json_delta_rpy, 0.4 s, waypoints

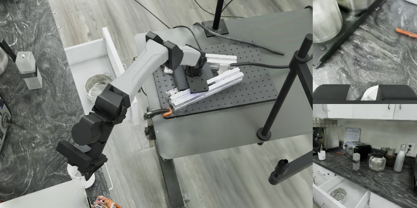R 431 411 280, 52 49 -70, 68 -73 0, 7. Camera 321 874 1334, -11 -53 -84, -98 19 0

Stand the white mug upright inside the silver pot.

{"arm": {"position": {"x": -20.7, "y": -161.8, "z": 28.1}, "rotation": {"roll": 2.1, "pitch": -2.2, "yaw": -13.1}, "grip": 0.00}}
